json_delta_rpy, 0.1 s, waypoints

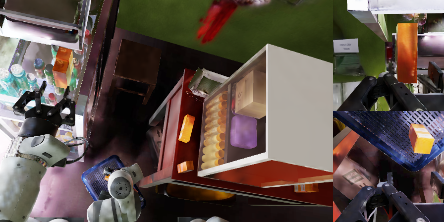R 262 77 494, 24 -9 -97, 26 97 -2, 58. L 408 316 1058, 96 -13 -27, 13 99 0, 53. Camera 129 216 1751, 33 -26 -91, 1 -96 27

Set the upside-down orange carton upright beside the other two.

{"right": {"position": {"x": -10.8, "y": 26.1, "z": -33.5}, "rotation": {"roll": 0.7, "pitch": -0.4, "yaw": -3.3}, "grip": 0.65}, "left": {"position": {"x": 0.4, "y": -0.8, "z": 0.3}, "rotation": {"roll": 0.4, "pitch": -0.3, "yaw": -0.3}}}
